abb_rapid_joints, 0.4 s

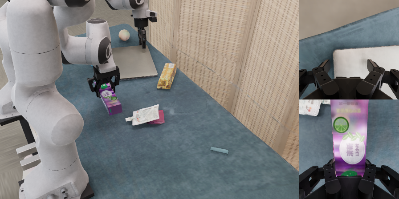R joints 14 6 32 -152 -9 157 105, 285 55 75, 0 -1 -100, -99 10 0, 52. L joints 13 49 4 -83 -20 120 2, 657 394 26, -10 -28 -95, -32 -90 30, 80. Camera -71 -918 890, 39 66 -64, 86 -51 0
T_ROB_R: MoveAbsJ [13.8,5.7,31.8,-152.4,-9.0,156.7,104.7], vmax, fine, tool0;
T_ROB_R: g_MoveTo 52.5;
T_ROB_L: MoveAbsJ [13.0,49.3,4.1,-83.2,-19.5,120.5,2.5], vmax, fine, tool0;
T_ROB_L: g_MoveTo 79.9;

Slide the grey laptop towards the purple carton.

T_ROB_R: MoveAbsJ [13.4,2.5,33.2,-152.5,-3.9,154.2,101.0], vmax, fine, tool0;
T_ROB_R: g_MoveTo 52.0;
T_ROB_L: g_MoveTo 80.0;
